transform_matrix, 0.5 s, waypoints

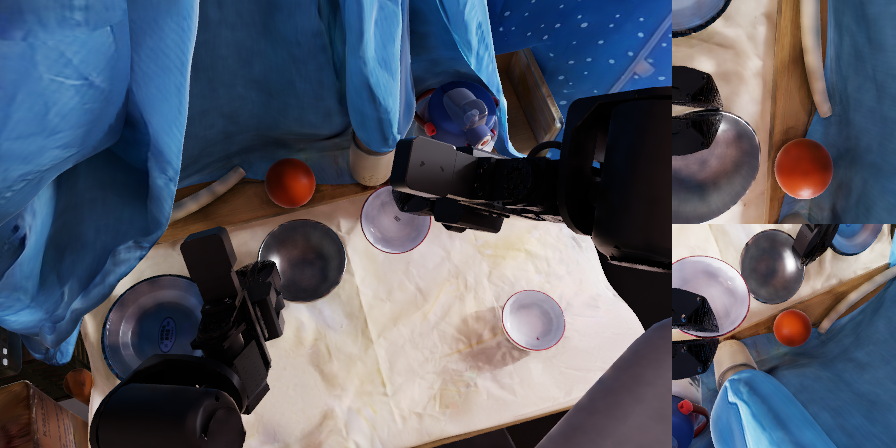R 452 -139 196, 57 23 -79, 74 -56 38, 5. L 481 53 59, 63 -30 -72, -24 -95 18, 3. Camera 174 78 880, 36 -17 -92, -42 -91 0
right matrix: 0.351 0.741 0.572 0.452 0.798 -0.556 0.230 -0.139 0.489 0.376 -0.787 0.196; gripper: 0.005
left matrix: 0.736 -0.240 0.633 0.481 -0.056 -0.953 -0.296 0.053 0.675 0.182 -0.715 0.059; gripper: 0.003

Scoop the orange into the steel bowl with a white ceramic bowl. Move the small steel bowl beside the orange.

right matrix: 0.203 0.671 0.713 0.515 0.887 -0.434 0.157 -0.107 0.415 0.601 -0.684 0.238; gripper: 0.000
left matrix: 0.734 -0.246 0.633 0.495 -0.068 -0.954 -0.292 0.052 0.675 0.171 -0.717 0.047; gripper: 0.018
